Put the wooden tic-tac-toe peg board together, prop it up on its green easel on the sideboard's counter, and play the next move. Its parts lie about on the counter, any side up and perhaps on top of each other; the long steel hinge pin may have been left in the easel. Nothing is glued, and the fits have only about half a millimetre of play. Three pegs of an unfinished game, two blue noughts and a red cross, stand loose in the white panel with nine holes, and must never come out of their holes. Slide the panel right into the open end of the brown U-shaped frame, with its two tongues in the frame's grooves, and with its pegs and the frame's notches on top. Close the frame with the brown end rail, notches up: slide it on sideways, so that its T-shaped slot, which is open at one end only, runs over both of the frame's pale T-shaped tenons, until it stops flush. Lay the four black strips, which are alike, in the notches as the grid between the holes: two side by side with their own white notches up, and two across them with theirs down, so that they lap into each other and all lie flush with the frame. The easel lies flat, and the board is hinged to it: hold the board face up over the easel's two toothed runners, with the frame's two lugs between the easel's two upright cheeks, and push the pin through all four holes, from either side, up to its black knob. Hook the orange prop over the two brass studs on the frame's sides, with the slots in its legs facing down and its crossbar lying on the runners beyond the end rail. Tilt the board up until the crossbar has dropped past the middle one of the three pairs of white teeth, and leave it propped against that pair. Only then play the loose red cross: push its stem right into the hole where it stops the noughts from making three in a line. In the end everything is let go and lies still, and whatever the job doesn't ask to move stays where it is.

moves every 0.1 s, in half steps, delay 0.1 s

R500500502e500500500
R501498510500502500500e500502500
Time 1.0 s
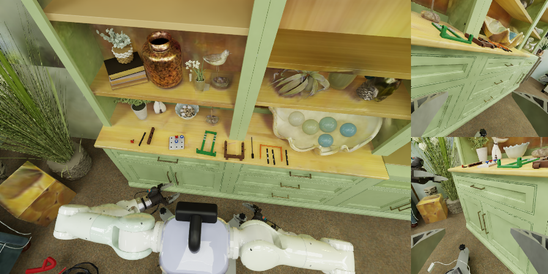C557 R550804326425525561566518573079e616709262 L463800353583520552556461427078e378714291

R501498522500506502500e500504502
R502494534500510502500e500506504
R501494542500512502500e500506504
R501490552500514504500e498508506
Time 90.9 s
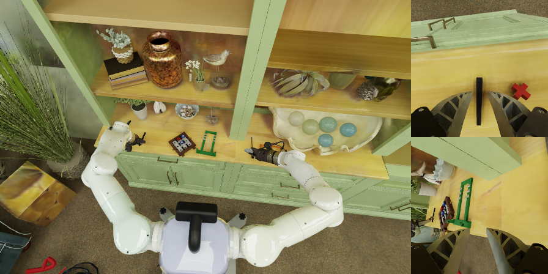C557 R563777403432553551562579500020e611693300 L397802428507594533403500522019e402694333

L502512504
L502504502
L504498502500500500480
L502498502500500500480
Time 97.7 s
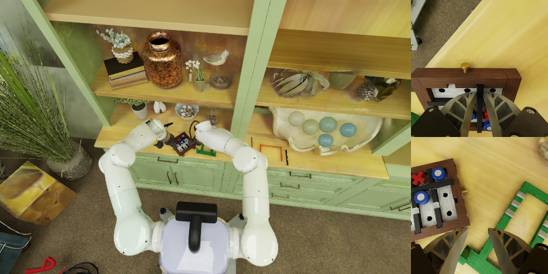C557 R492789426483591539592500540024e547687341 L456799425527594522437500578007e418688342

hold
L498502498
hold
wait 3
L500500498500498500514
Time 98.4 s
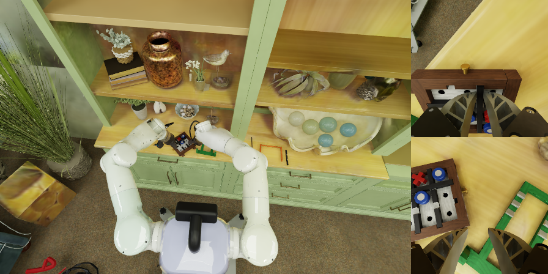C557 R492789426483591539592500540024e547688341 L456799425526594522437499578007e419688343

L500500498500498500506
hold
hold
hold
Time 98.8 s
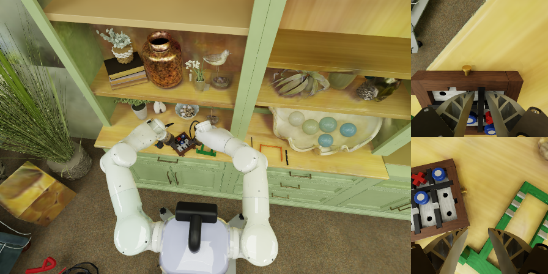C557 R492789426483591539592500540024e547688341 L456800425526594522437500578013e419688342

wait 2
L498488500
L498476498
L496464496
L494460494
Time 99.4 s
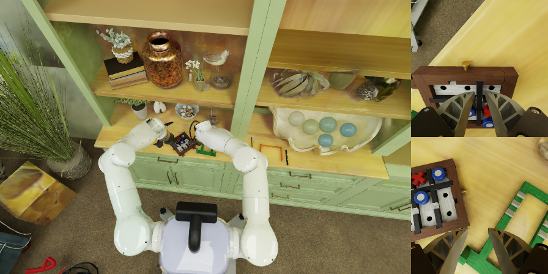C557 R492789426483591539592500540024e547688341 L455795425526594522437499577013e418686342

L494474496
L496492498
L498502496
L498502498
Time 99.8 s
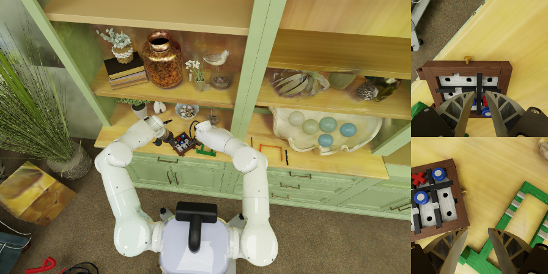C557 R492789426483591539592500540024e549687341 L455792424526594522437499577013e417683341

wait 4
R526500494500502500500
R549502487500506500500
R583500483502510500500
R597500476502510502500
R591502479502508500500
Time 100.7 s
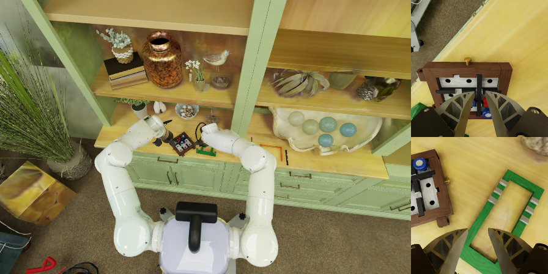C557 R506790423485590540594500535024e558684340 L454792424526594522437499577013e417683341

R571502482502506500500
R557500485500506500500
R561498486500506500500
R567498486502506500500
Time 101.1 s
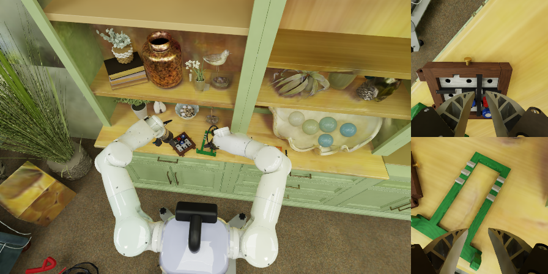C557 R520790420487590541595500531024e569681336 L455792424526594522437499577013e417683341

R575500481502508502500
R567502484502508502500
R555500487
R561500484502506500500
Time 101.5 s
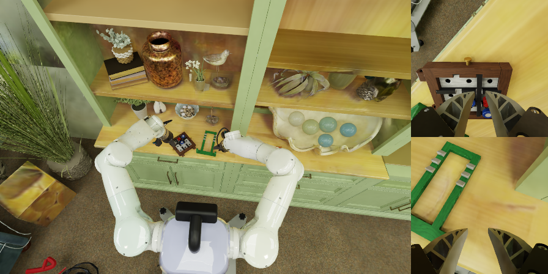C557 R533791416489590543596500526024e579679332 L455792424526594522437499577013e417683341

R577500481502508500500
R569500484500508500500
R553500487500506502500
R557498487502506502500
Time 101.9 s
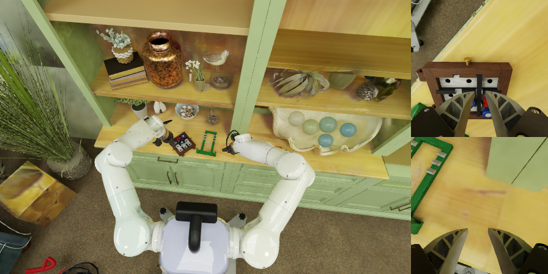C557 R546791413491589544598500521024e587678326 L454792424526594522437499577013e417683341

R573500484502508500500
R571500484502508500500
R563500484502506500500
R559500484502506502500
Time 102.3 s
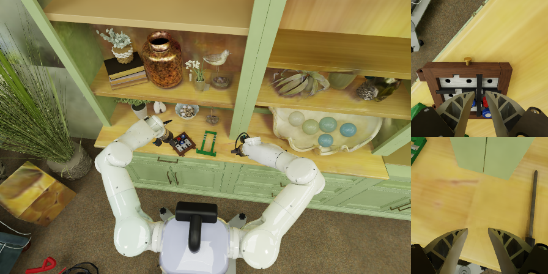C557 R561791410493589545599499516024e594678321 L454792424526594522437499577013e417683341

R559500486502506502500
R567500484502506500500
R573500484502508500500
R565500484502508502500
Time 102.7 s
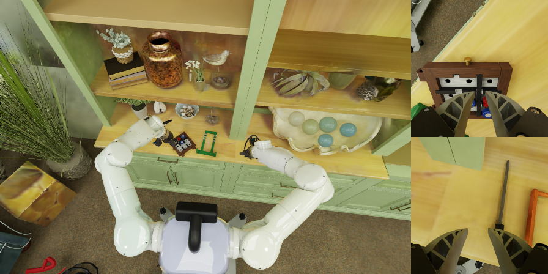C557 R574792407495588547599499512024e599678315 L454792424526594522437499577013e417683341

R553500487500506502500
R561500484500506500500
R579500483502508500500
R571500484502508500500
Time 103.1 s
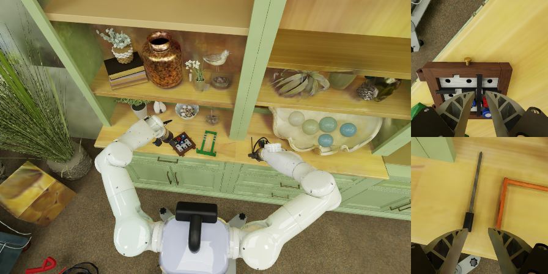C557 R587792404497588547600500507024e604679309 L454792424526594522437499577013e417683341

R557500487502508500500
R559498488502506502500
R575500485502508502500
R577500483502508500500
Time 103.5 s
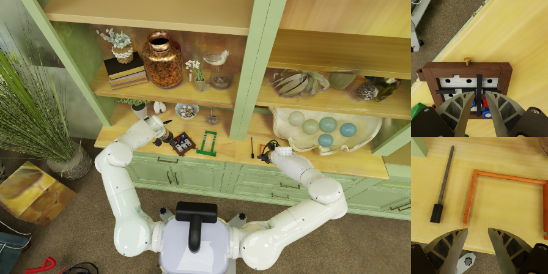C557 R600792401499588548600500502024e608680303 L454792424526594522437499577013e417683341

R565500484502508500500
R561500486502508500500
R563500486502506500500
R581500483502508500500
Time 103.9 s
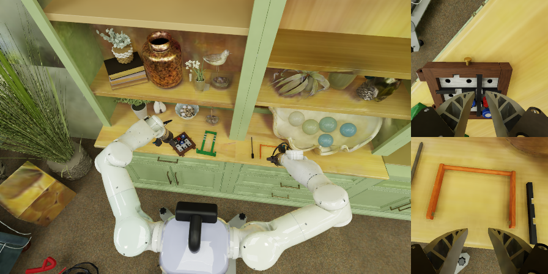C557 R613793398501587549600500498024e611682297 L454792424526594522437499577013e417683341

R599500478502512500500
R591500481502510500500
R573500484502508500500
R540500492
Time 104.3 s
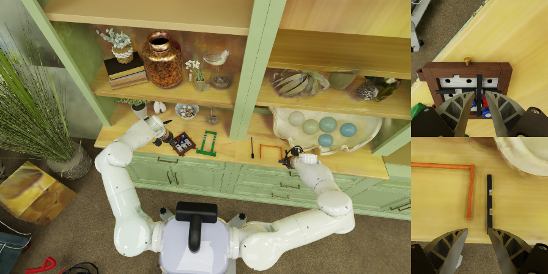C557 R630793394504587550600500492024e613684294 L454792424526594522437499577013e417683341

R514500497
hold
hold
R498510504
R498522506
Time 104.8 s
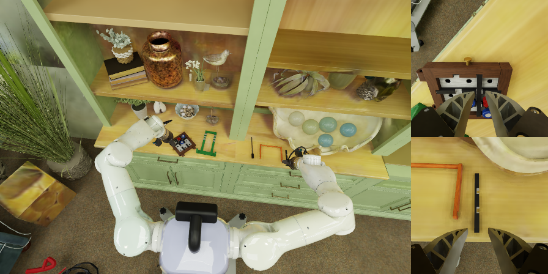C557 R631794393505587550600500491024e613685294 L454792424526594522437499577013e417683341

R498528506
R498526508
R498524508
R498518508
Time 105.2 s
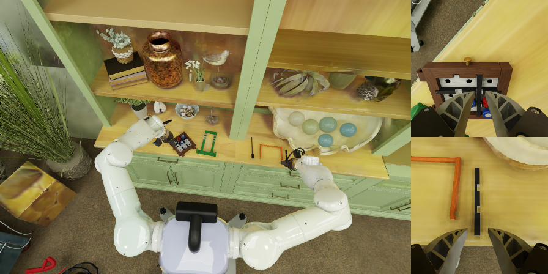C557 R631799395505587550600500491024e612686297 L454792424526594522437499577013e417683341

R498516506
R498516506
R500510504
hold
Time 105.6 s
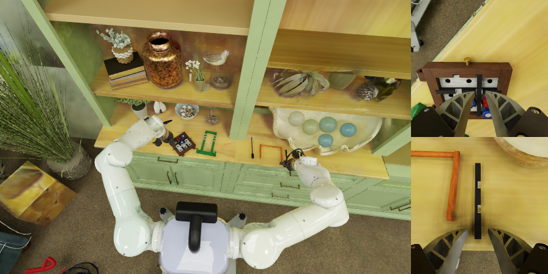C557 R631802395505587550600500491024e611688300 L454792424526594522437499577013e417683341

hold
R498498502500498500476
R498498502500498500476
R500500502500500500488
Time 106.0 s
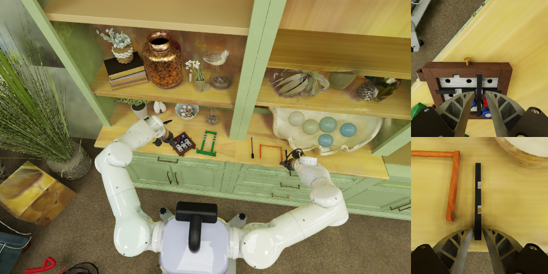C557 R631802396504587550600500491007e611688300 L454792424526594522437499577013e417683341

R500500500500500500494
R500500500500500500494
R500500500500500500494
R500488500
R500476500
R500474500
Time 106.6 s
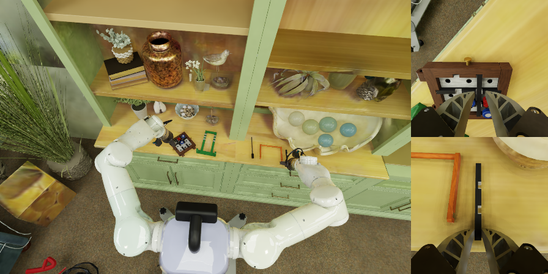C557 R631800396505587550600500491007e611687299 L454792424526594522437499577013e417683341

R498474498
R500472498
R500474500
R500486500
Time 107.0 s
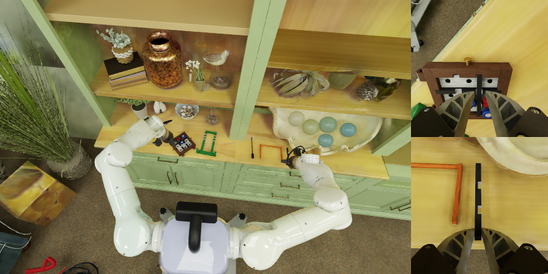C557 R631794396505587550600500491007e612685297 L454792424526594522437499577013e417683341

hold
hold
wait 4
R478500501504498506494 L522498497500498494509
R458500503507498514494 L542494494499494490509
